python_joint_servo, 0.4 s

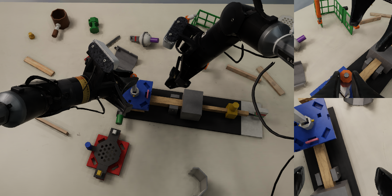R joints 21 109 -80 28 56 -53, 358 -65 130, 7 43 -90, 87 -47 -15, 90. L joints -22 92 -40 68 -32 -49, 327 52 148, 48 -71 -51, -81 -59 6, 15. Camera -4 23 705, 44 -2 -90, -1 -100 1
right.servo_j([0.373, 1.903, -1.394, 0.482, 0.973, -0.923])
right.gripper.move(0.090)
left.servo_j([-0.378, 1.611, -0.696, 1.190, -0.558, -0.860])
left.gripper.move(0.015)

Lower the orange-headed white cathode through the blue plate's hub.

left.servo_j([-0.384, 1.632, -0.676, 1.111, -0.561, -0.769])
left.gripper.move(0.000)
